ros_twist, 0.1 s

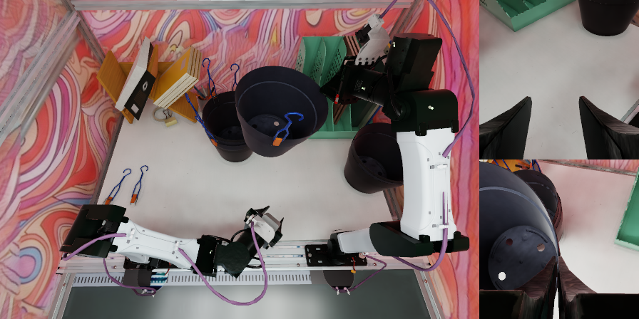R 339 -205 434, 82 43 -38, 36 -90 -26, 2. L 83 -80 208, 74 -67 -3, -67 -74 -5, 48. Camera -111 15 849, 50 0 -86, -1 -100 -1

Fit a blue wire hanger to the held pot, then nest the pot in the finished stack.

right_twist: {linear: {x: 0.095, y: 0.084, z: 0.048}, angular: {x: 0.02, y: -0.16, z: 0.12}}
right_gripper: {position: 0.000}
left_twist: {linear: {x: 0.000, y: 0.000, z: 0.000}, angular: {x: -0.03, y: -0.02, z: -0.03}}
left_gripper: {position: 0.048}
